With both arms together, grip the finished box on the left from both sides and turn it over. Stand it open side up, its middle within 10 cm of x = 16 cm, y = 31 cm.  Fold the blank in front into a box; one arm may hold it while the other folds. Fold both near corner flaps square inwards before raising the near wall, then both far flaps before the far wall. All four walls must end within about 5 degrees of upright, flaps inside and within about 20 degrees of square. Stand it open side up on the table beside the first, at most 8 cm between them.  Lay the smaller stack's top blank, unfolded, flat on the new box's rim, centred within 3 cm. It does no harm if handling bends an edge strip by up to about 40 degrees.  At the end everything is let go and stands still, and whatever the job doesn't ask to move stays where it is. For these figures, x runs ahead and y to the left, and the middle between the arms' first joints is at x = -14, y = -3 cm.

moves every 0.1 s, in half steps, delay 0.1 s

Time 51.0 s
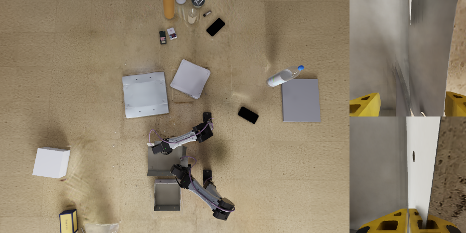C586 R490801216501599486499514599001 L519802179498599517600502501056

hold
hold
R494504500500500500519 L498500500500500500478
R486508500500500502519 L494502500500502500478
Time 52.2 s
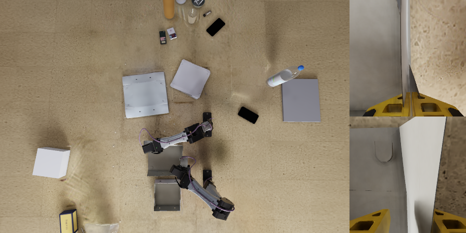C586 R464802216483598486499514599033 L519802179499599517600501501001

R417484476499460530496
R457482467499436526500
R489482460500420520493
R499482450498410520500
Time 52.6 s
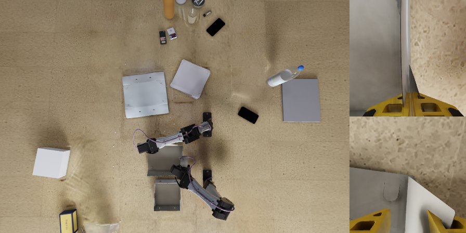C586 R456802213477596482475512596028 L519802179499599517600501501001

R515482440496386522494
R532480433495364524495
R549482437495348524493
R565482439495340524500
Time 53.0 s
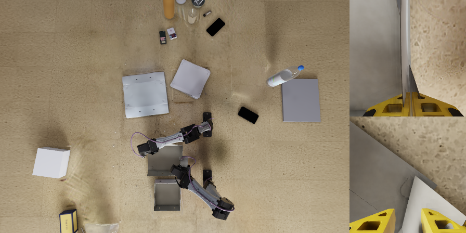C586 R459801208484594470426509566020 L519802179499599517600501501001

R573482452494342522495
R579486462494344520500
R573490476494366516500
R564494485496384512500
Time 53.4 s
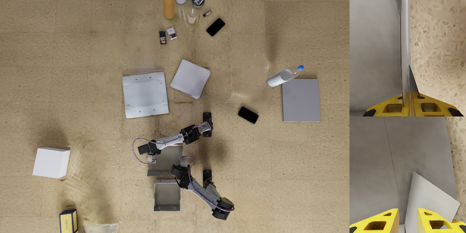C586 R468800203500593463400500499016 L519802179499599517600501501001

R548494491496420506500
R536494491496450500500
R528480491498478494510
R524466491498498488510
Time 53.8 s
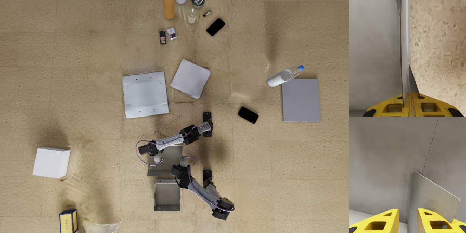C586 R473800204509593464405497469019 L519802179499599517600501501001

R494436480494520494516
R469414469490536500511
R461420475476570511509 L504498498498500498525
R466438485464598519500 L508496494498500496525
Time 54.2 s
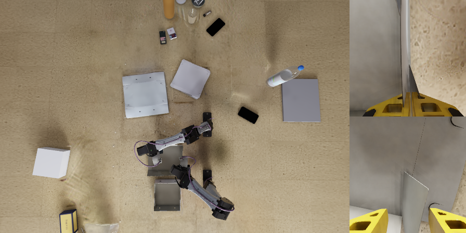C586 R467791202500592461402492482037 L519802179498599516600502501008

R494456508460616519506 L520478486496500492527
R486442514457624527500 L534458479494502486511
R472432519457628535505 L530420479496496488514
R471436523459628535500 L527388477500492492509
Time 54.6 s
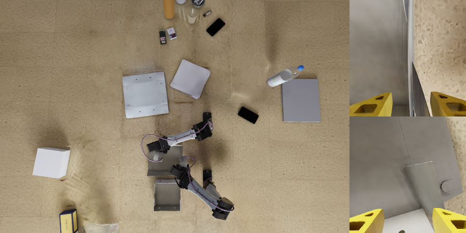C586 R475792208474587459408491539043 L518798179499599515600501501038

R477446525459628535506 L477408471508450494500
R483450530459630535500 L435446465512410492500
R489452538459632535506 L417490456512384482500
R493452544459632537500 L411506460514376478500
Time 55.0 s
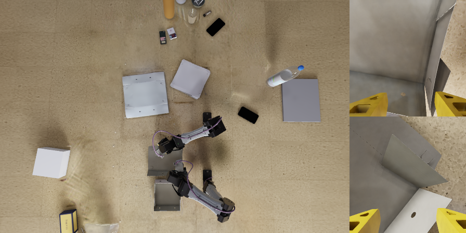C586 R480792213445580475446489583050 L507786174491598517594503534043

R491448532459622539505 L407502466516376480500
R494446522459614541500 L401494466516374484500
R486480504467572535500 L401492468516372486496
R482520494477536527500 L405496466516372484500
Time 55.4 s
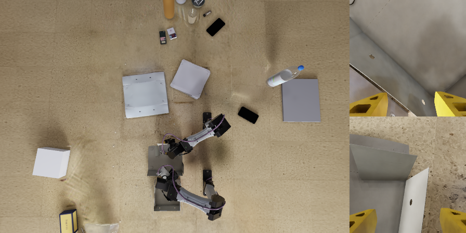C586 R482790214429570497492496600055 L488787167487598516556494583042

R486546498488516516493 L405498464514378486500
R488548496494510510493 L403500462514386486500
R486514490494508512469 L401516474508428490500
R484488486494506514473 L398532486504466492500
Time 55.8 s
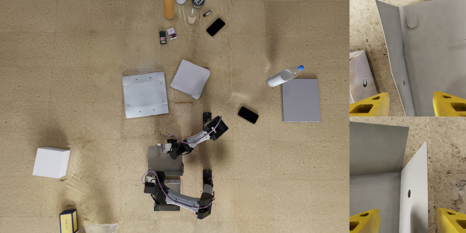C586 R484802216430571501497496600036 L469787163481597514505487599040

R484476484494506514486 L442532495502488492500
R486478486494504512500 L484520496502496492500
R486478490494506510500 L514502494502496492500
R484478490494506510500 L516494494502496494500
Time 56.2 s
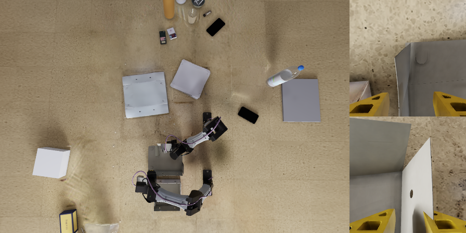C586 R484802215429570501497496600022 L460792163482597513501487599040

R484478490494506510500 L516494494502496494500
R484478490494504510500 L516494494502498494500
R486478490494504510500 L514494494
R486480490496502510500 L510492496
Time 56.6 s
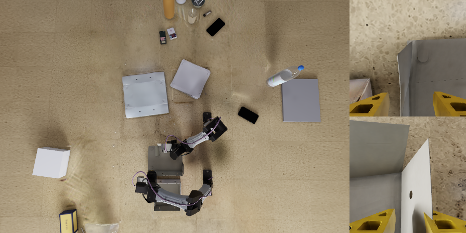C586 R483802215428569501499497600022 L461792162484598513500487599040

R490484492496502508500 L508492500
R494492496 L504492504
L500492504
L500492502
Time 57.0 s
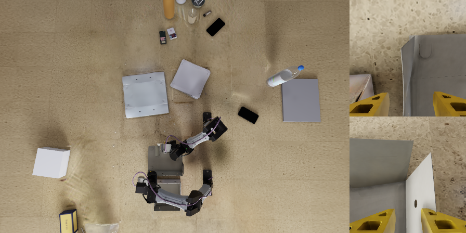C586 R482799214425566501500499600022 L462792161485598513499487599040

L500492502
L500492502
L500494502
hold
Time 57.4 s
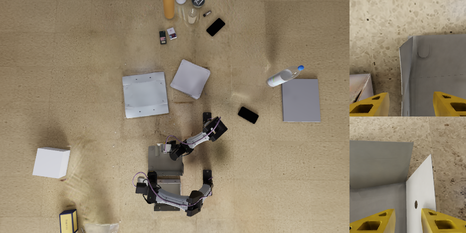C586 R481799214425566501500499600022 L462791162484598514499486599040

hold
hold
R502502500502498498489 L474528501500500502500
R502502500502498498489 L448554501
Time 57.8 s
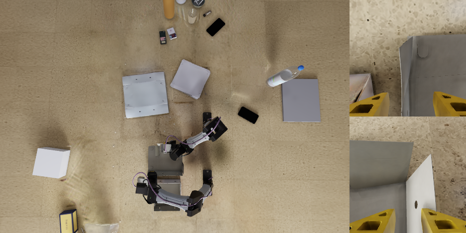C586 R481799214425566501500499600017 L461791162484598514499486599040

R502502500502498498483 L442566503500508504500
R502502500500500498488 L448576503498516500500
R502500500 L479558524496564504486
L497532544496610510486
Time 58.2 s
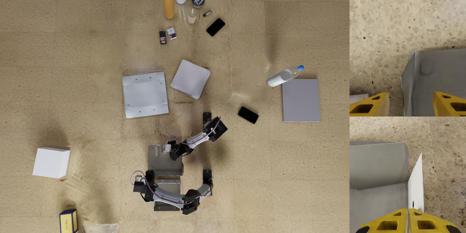C586 R481799214425566501500499600001 L456798163483598514508487599033

L517518556496640512489
L531516561494652508495
L547522559486656502493
L555526553482656500495
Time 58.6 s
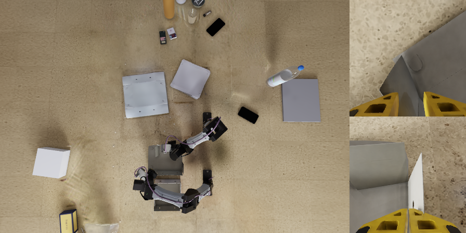C586 R482799214425567501500499600001 L458795169487597521568493573020

L559530541478650502494
L561532531476646503500
L558532517478626505500
L560530507482608506500
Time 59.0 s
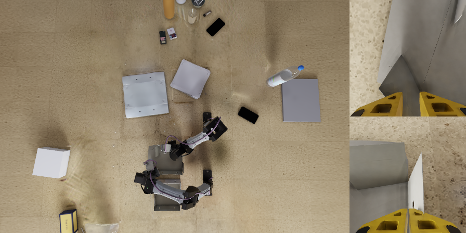C586 R482799214425567501500498600001 L464796177495598518599503512015

L556520495488574500500
L556520495490548492500
L546504495492522486511
L538486495494504484511
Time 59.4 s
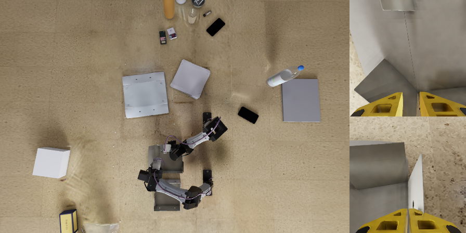C586 R482799214425567501500498600001 L470798176498599514599504484019

R508506504502498496499 L516450506500492490516
R514514506504498490499 L492422520508486496510
R532516511505498472499 L468424517536492511524
R548516517507496454499 L464450507562500519519
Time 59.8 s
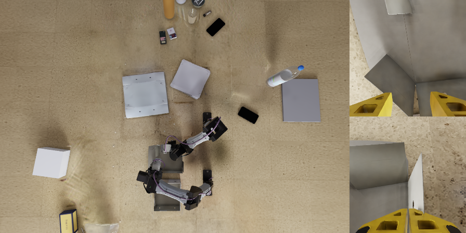C586 R482799214427568501500498600001 L467786178494598519599508488043

R564506519506496430499 L476476485574504518528
R577496524504496414499 L471476473578504522519
R578486522500496402499 L471474475573504526528
R576484520500496396499 L472474479571504526519
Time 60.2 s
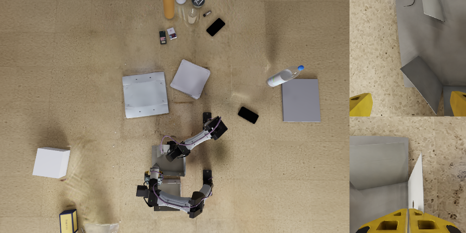C586 R486793214450587499498500600001 L465783170486586549598517497080

R566500517502496392499 L486488490548504515510
R564506515504496392499 L494496498524504507500
R556516513504496402499 L502500512512506502500
R548516511504496412499 L506504516508506500500
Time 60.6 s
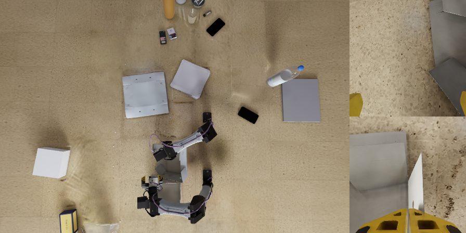C586 R485790213492600497500503600001 L462782165480577561597523503089

R540520511506496430499 L506504516508506498500
R530522509505496444499 L506506516506504498500
R520518504507496464499 L508506514506504498500
R508514502506498480499 L508506514506504498500
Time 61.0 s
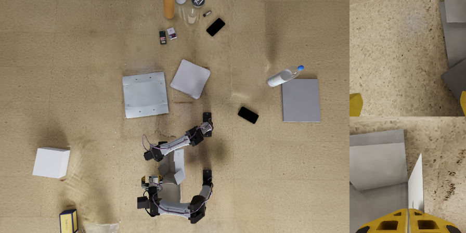C586 R485793213517599499501501600001 L462782165480576561597523502089

R494500502504498506499 L506506512506504498500
R482492502503500526499 L504502510
R470476499503502552499 L502502506
R456452497502504576499 L502504502
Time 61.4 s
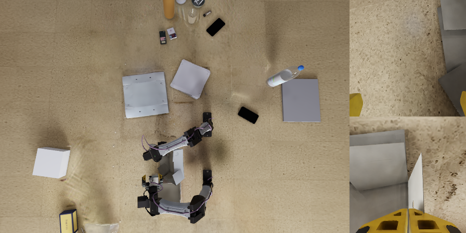C586 R485794213512599500500500600001 L463782167481575564597523501089

R446440495500506598500 L500504500
R440436493496506608499 L500504500
R444454495496508608499
R444466493496508604499
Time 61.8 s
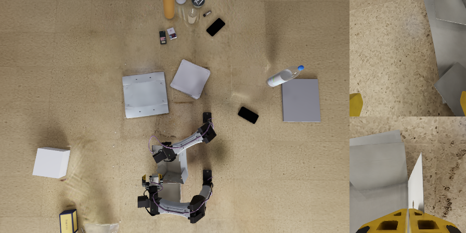C586 R484787213469595500499500600001 L463782167482575564597523501089

R446482493494508596499
R452488493494508588499
R458496495494506574499 L502508494496496496500
R464500495495504562499 L502510490494494492500
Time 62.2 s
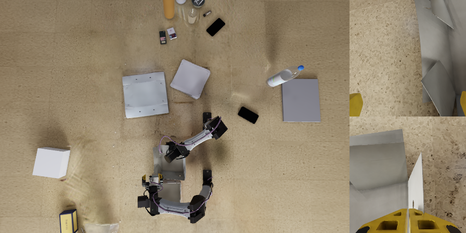C586 R484792214438579500499499600001 L463782167482575564597523501089

R470502497495502546499 L508538512479490476500
R478504500497502534499 L513566534461484459500
R482500500497502524499 L507584554455488455500
R488504500500502516499 L501594554455490457500
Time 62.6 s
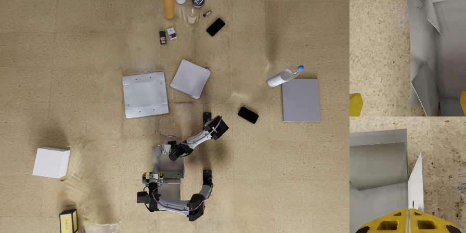C586 R483797214428570500499500600001 L464788175490582556599512499089

R492508500502502510499 L495590534469490471500
R494512502502500508499 L492584522482492484500
R496514504504500506499 L496560506490492492500
R498512506 L500548498492494494500
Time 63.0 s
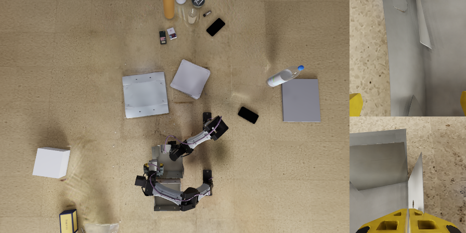C586 R482797214427568499499500600001 L465799183500588548600501499089

R498508504 L506532490492494494486
R498508504 L512522488492496494486
R498508504 L512512484492496494472
R498508504 L512500482492496496480
